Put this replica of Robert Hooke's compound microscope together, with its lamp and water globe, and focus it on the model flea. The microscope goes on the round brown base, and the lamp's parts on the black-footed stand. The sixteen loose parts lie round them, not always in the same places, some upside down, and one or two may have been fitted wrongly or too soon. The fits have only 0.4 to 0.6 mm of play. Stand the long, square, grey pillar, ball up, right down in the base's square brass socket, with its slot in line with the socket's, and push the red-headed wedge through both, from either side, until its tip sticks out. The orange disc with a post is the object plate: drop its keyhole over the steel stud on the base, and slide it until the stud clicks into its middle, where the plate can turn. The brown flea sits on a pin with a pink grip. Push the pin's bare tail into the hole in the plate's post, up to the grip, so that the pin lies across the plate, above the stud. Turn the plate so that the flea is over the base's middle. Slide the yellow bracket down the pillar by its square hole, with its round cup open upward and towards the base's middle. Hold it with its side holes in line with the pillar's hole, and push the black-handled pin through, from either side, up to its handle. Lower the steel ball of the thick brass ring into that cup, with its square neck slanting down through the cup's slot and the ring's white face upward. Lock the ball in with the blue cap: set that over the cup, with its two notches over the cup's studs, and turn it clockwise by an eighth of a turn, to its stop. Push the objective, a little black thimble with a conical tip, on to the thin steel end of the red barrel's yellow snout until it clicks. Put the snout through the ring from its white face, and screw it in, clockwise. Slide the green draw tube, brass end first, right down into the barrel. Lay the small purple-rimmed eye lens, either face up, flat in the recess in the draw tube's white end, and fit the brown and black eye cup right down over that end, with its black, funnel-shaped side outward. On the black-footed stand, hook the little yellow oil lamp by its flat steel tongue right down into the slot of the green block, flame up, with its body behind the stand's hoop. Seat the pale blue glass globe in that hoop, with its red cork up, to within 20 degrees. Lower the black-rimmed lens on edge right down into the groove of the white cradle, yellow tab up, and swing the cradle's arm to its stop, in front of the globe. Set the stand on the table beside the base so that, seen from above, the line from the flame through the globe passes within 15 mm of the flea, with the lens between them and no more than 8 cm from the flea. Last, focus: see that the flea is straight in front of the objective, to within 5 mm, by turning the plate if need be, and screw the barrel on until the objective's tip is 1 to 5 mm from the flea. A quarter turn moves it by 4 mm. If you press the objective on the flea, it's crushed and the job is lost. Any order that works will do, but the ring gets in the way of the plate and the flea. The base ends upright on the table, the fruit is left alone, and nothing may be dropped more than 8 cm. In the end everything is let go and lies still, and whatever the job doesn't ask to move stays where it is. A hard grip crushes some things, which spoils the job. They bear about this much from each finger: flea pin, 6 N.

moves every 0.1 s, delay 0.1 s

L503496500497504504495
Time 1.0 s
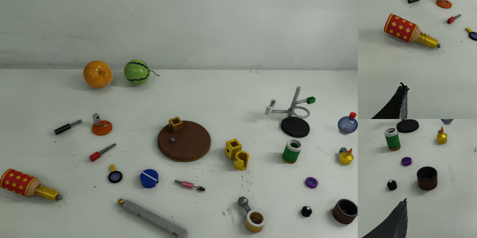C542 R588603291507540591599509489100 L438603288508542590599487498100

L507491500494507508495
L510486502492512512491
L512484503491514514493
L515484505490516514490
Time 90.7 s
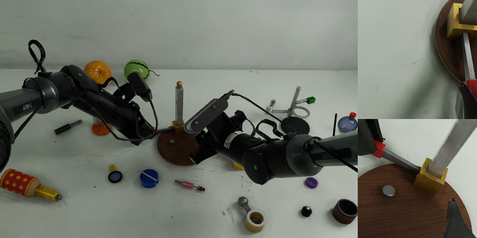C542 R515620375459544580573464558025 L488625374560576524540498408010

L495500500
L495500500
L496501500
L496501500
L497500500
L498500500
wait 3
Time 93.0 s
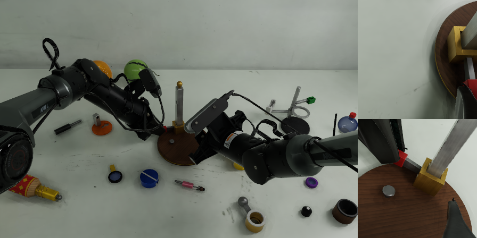C542 R515620375459544580573464558025 L493625377562576518532496405010

L504501503
L503500502
L503500502
L503500502
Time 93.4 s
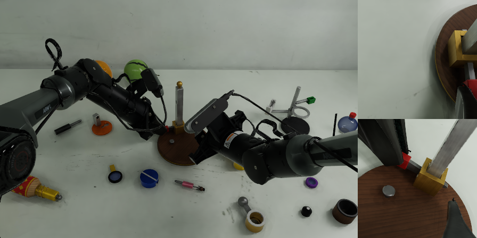C542 R515620375459544580573464558025 L494625377562576518532496405010

L503500501
L502500501
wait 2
L500500501500500500514
L500500501500500500513
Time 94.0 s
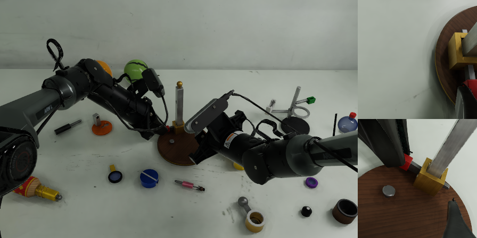C542 R515620375459544580573464558025 L494625377562576518533496406011

L499500500500500500511
L498501499
L493497498
L490493497
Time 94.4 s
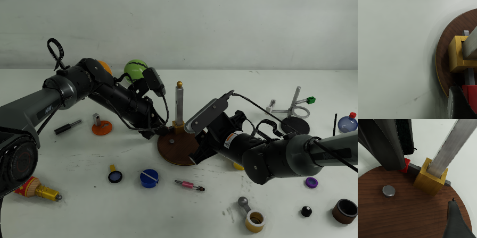C542 R515620375459544580573464558025 L495625378562576519532496405022

L477484495499498500500
L467476495500496500500
L455476498500491500505
L451481501500488500505
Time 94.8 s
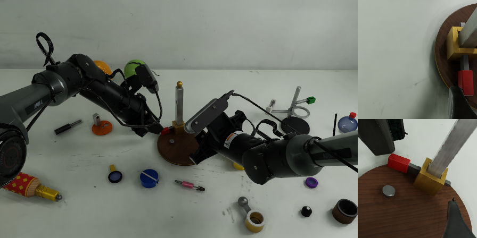C542 R515620375459544580573464558025 L488620376561576521536496407024

L454488501500487500500
L455491504501485500500
L454492505501484500500
L453492505501483500500
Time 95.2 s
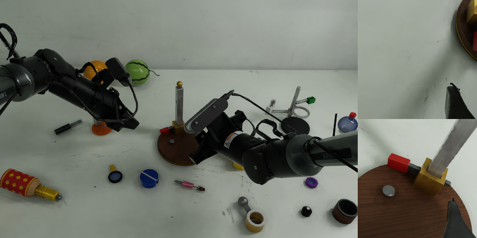C542 R515620375459544580573464558025 L475618377557577528548496412026

L451492505501483500506
L453492505501483500506
L458492504501484500500
L466493503501487500500
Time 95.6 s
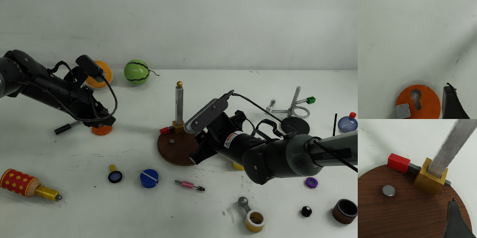C542 R515620375459544580573464558025 L461616378551577538562498422031

L472494502501489500500
L476495501501491500500
L479495501500492499500
L481495500500494499500
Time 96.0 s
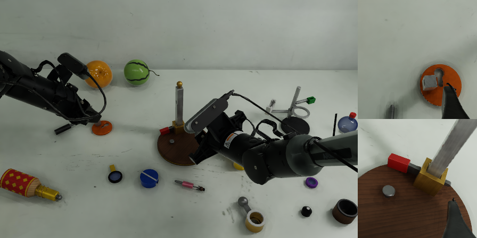C542 R515620375459544580573464558025 L453615379545577544571499429032

L483496500500494499500
L485496500500495500500
L485496500500495500500
L485496500501495500500
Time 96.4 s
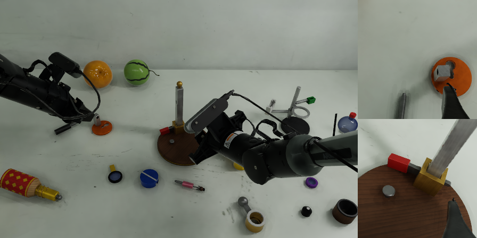C542 R515620375459544580573464558025 L450615380544577546574498432032

L486496499501496500500
L489497499500497500500
L492497499
L494496499
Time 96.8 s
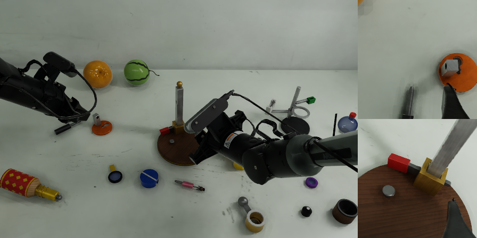C542 R515620375459544580573464558025 L447615380542577547575499434032

L494496499
L494497499
L495497498
L498498498
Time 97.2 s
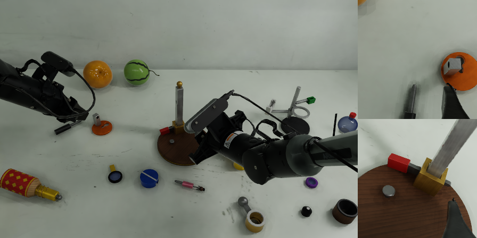C542 R515620375459544580573464558025 L446614380542577548576499435032

L500499498
L501501498
L501502498
L501502498
hold
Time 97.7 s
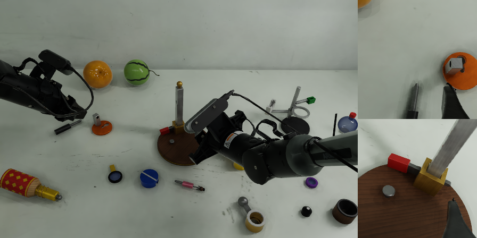C542 R515620375459544580573464558025 L446613380542577548576499436032

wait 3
L505507505
L510514510
L512520514
L513522516
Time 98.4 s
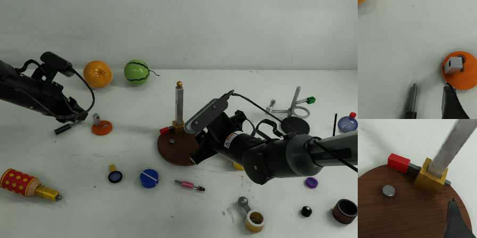C542 R515620375459544580573464558025 L447615380542577548576499435032

L510518514
L508514513
L507512513
L507511512
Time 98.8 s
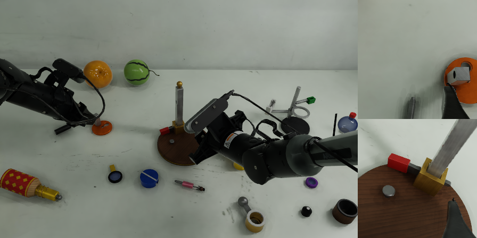C542 R515620375459544580573464558025 L450621383542578547576498435032

L506510511
L505508509
L505508509
L505508509
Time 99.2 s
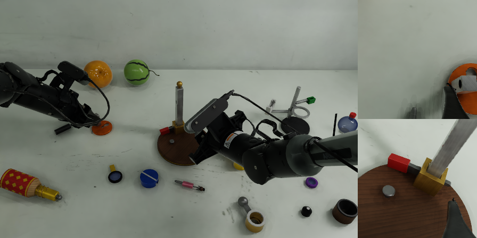C542 R515620375459544580573464558025 L451623385542578547576498435032

L506509509
L504507508
L503504506
L502503506
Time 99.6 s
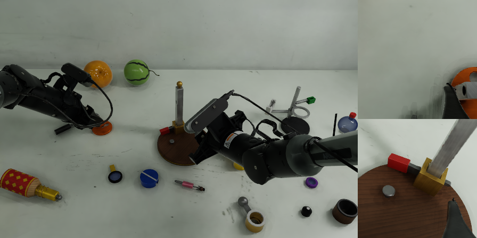C542 R515620375459544580573464558025 L452625386542578547576498435032

L502502505
L502502505
L502502505
L502502504
L502501503
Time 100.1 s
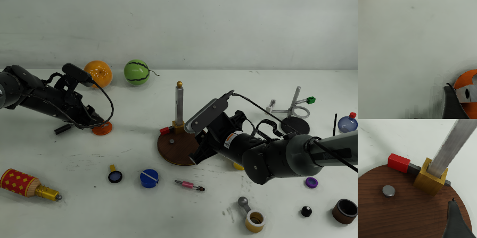C542 R515620375459544580573464558025 L452626387542578547576499435032

hold
hold
hold
hold
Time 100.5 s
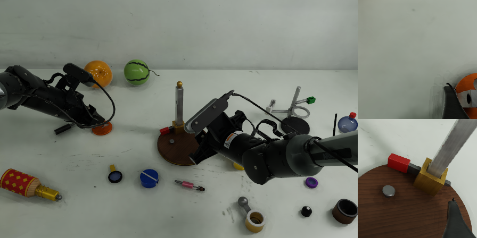C542 R515620375459544580573464558025 L452626387542577548576499435032

L500500500501500500469
L500500500501500500469
L500501499500500500482
L500501498500500501489
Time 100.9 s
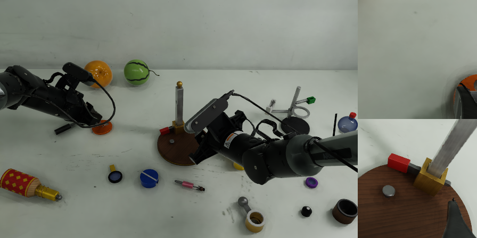C542 R515620375459544580573464558025 L452625388542577549577499436012

L500501497499500501489
L500501498500501501489
L500501498
L500501498
hold
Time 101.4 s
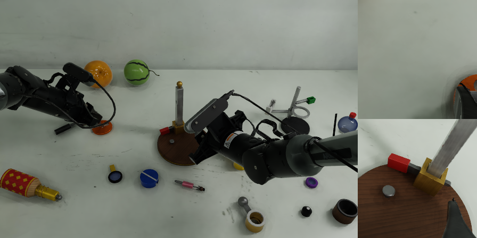C542 R515620375459544580573464558025 L452626388541577549577499436012

hold
hold
hold
R504498503499496501500 L501493499
R509496506499493503500 L502485498499500500490
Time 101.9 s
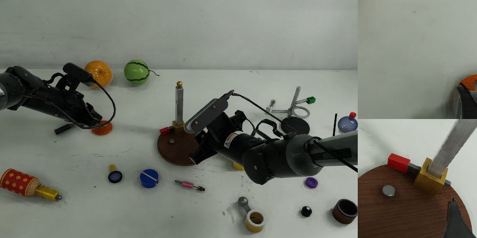C542 R515620374458544580573464558025 L452626388541577549577500436012

R515494508498490505500 L513477494495499499490
R520492511498488506500 L524471491492498498490
R519489512499486507500 L534469487489495499490
R517487512499485507500 L538471485487493500490
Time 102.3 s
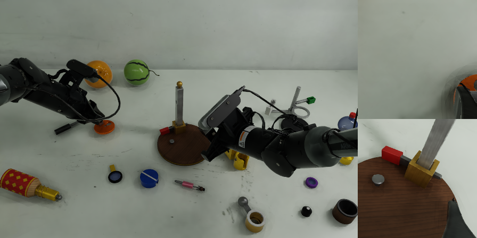C542 R520619376448544573568469566025 L456622385540580544577496437012

R512490508499487506500 L532477487489493501490
R515494508497485506500 L528478485489490503490
R519495509497483507500 L527476484489486505490
R522496508495482507500 L524472484490482506490
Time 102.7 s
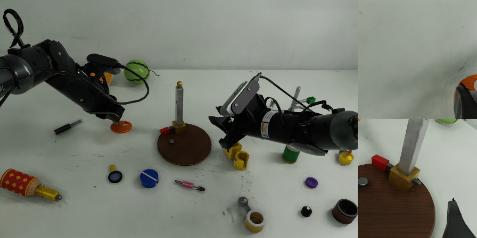C542 R525614380435540564559474576025 L468617379535587534582489444012

R523498505495483506500 L522470484491480507490
R515501502496488504500 L516469487494479507490
R507503500497493502500 L512470488497477507490
R502504499498497501500 L509477491500477507490
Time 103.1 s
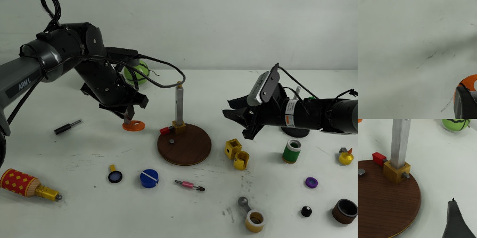C542 R532613383423537552548481585025 L475610374520593530592493462012

R499503499 L508483493501476507490
R499503500 L508495495503476507490
R500503501 L508503496505476506490
R500502501 L510509496507477506490
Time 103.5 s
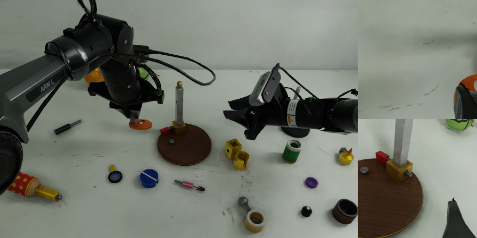C542 R532613382422537550547482586025 L479607370503595533599502486012

L512512497509477505490
L515510499512479504490
L517510500514480503490
L520510500516481501490
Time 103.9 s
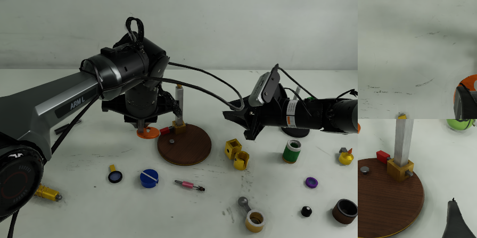C542 R532613382422538550547482587025 L483611367487591539599509510012

L522509500517483500490
L517505501513488499490
L515503502512492498490
L513503502510494498490
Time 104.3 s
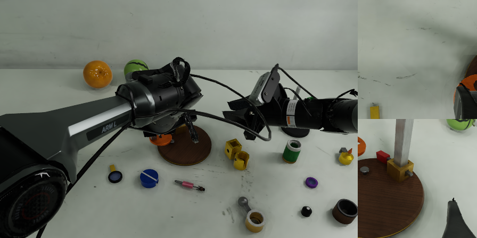C542 R532613383422537550547482587025 L489614365478584550596509527012

L512503502510494497490
L513503501509495497490
L510502502507497498490
L507503503505498499490
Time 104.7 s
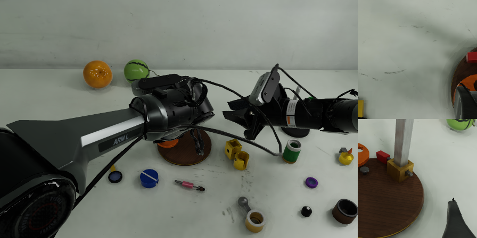C542 R532613383422537550547482587025 L493616365477580556594504533012

L506505503504498499490
L506507502504498499490
L506508502504499498490
L505505502503499498490
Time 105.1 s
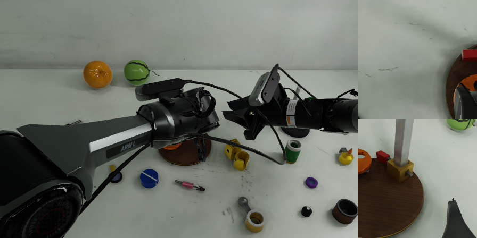C542 R532613383422537550547482587025 L494617364476578558593503535012

L503502503
L502500503
L502500503
L502500503
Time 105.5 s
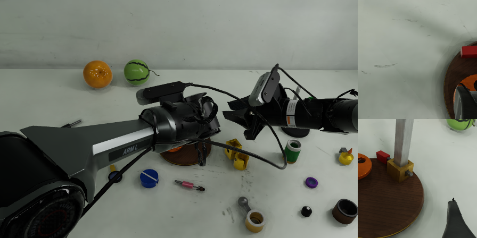C542 R532613383422537550547482587025 L495618364476577559593501536012

L502500503
L502500503
L502499502
L501498502
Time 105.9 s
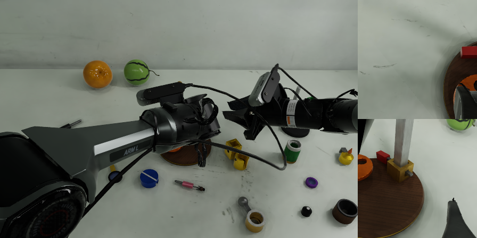C542 R532613383422537550547482587025 L495619365476577559593501536012

L501497502
L501498502
L501498501
hold
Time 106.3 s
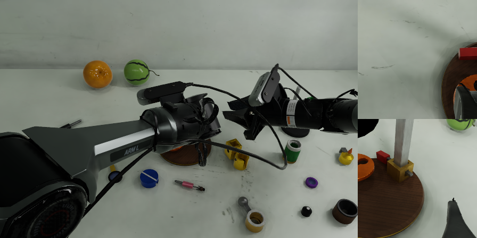C542 R532613383422537550547482587025 L495618365476577560593501536012

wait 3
L500501500
L501502499
L501502499
L501502499
hold
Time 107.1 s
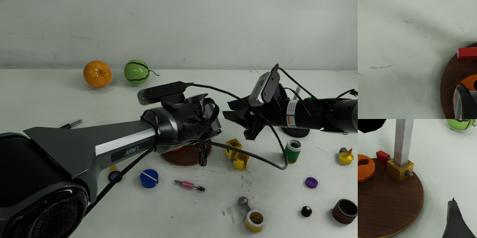C542 R532613383422537550547482587025 L496619365477577560593501536012

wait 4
L500501500500500501490
hold
hold
hold
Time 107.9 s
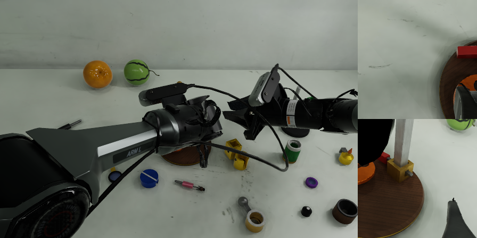C542 R532613383422537550547482587025 L496619365476577560593501536012

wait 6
L500500499
L500502499
L500503499
L499504499
L499505499
L499507499
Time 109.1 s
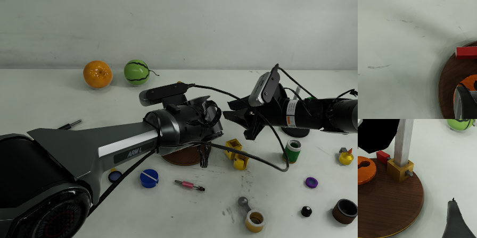C542 R532613383422537550547482587025 L496619365476576560593500536012

L498508499
L498508499
L498506499
L499505499
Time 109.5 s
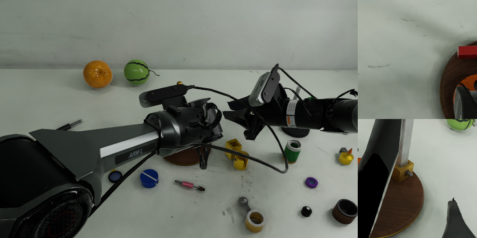C542 R532613383422537550547482587025 L496620365476576560593501536012

L499504499
L498504499
L498504499
L499503499
L499502499
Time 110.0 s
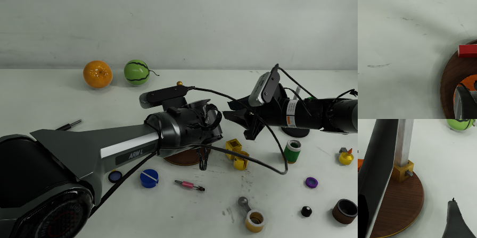C542 R532613383422537550547482587025 L496620365476576560593501536012

L499502499
L499502499
L499502499
hold
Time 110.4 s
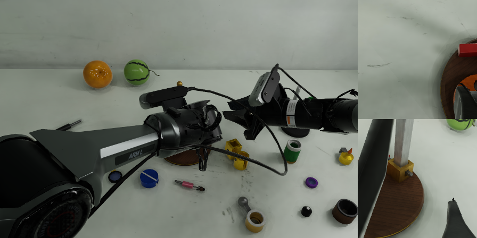C542 R532613383422537550547482587025 L496621365476576560593501536012

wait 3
L500502500
L500505501
L500506501
L500505500
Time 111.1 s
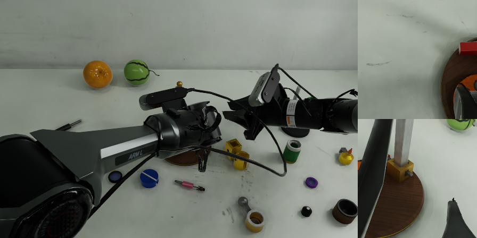C542 R532613383422537550547482587025 L496622365476576560593501536012

L500503500
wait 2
L499501503
L498501505
L497501507
L497501510
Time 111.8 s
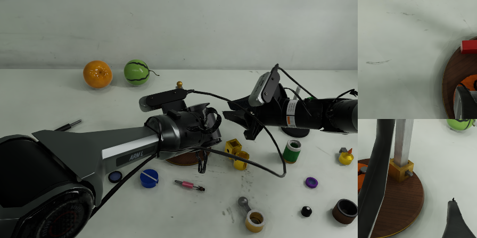C542 R532613383422537550547482587025 L496622365476577560593501536012

L496500511
L496501511
L497501507
L497501505
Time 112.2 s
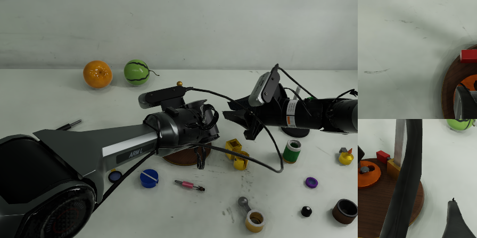C542 R532613382422537550547482587025 L495622367476576560593501536012

L497501505
L498501505
L497501505
L497501504
L498501503
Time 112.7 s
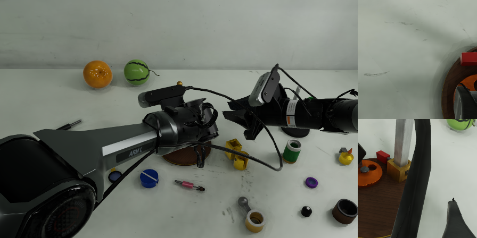C542 R532613382422537550547482587025 L495622368476576560593501536012

hold
hold
R501494508505504499500 L499500500500500501514
R501487517509508498500 L500500500500500501512
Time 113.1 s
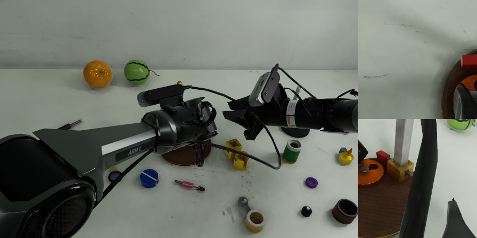C542 R532613383422537550547482587025 L495622368476576560593501536013

R506479527513514495500 L500500500500500500511
R508473532515518494500 L502495499
R512468533515520493500 L505490496
R515468532515521492500 L506487493
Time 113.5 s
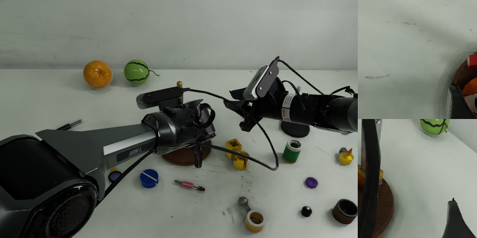C542 R533609390431534564556469577025 L494624368475577559593502536024

R518471528511521490500 L504478490502501499500
R519472524509522489500 L505471485
R519477516504521489505 L493468494503505499500
R518482510500520488505 L482468504505507499500
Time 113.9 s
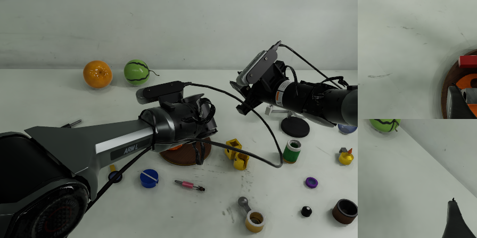C542 R539602399451532581567454559026 L495618367477576561594500535024

R513487505498515491500 L482476507505507499500
R508493498495511492500 L477478514506509498500
R503497492492509493500 L473479516507511498500
R501499489490508493500 L471478517508512498500
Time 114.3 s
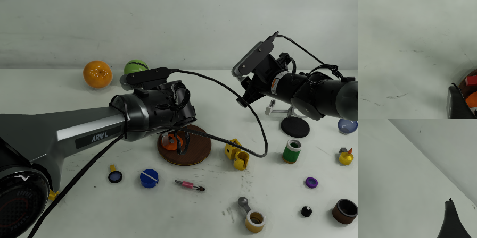C542 R543600400470541586569447549030 L487610370484573566596497526024

R495502482488505493500 L467476515509513499500
R489505477487504494500 L466474512510514499500
R491503482489500497500 L479481506507511500500
R491506481488498497500 L482482505507510499500
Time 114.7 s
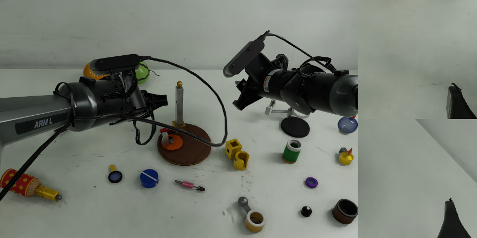C542 R541601395477551583568448551030 L476605375493568573599494516024

R488512476486496497500 L479481499507512500500
R482514469483495497500 L474478495509515500500
R481512470485495498500 L473478495509514500500
R479512466485494497500 L475478490509515500500
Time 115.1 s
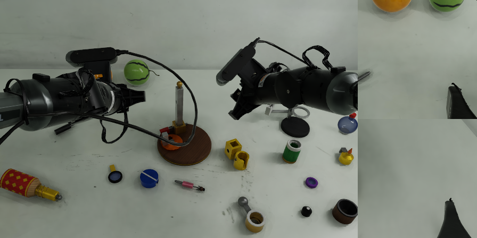C542 R537606388477564573565454561030 L467600375502562578600493503024

R479512463484494498500 L478479484509516500500
R480512464485494498500 L481481482509515500500
R480513461484493498500 L483481477509515500500
R480513459484492498500 L486482472509516500500
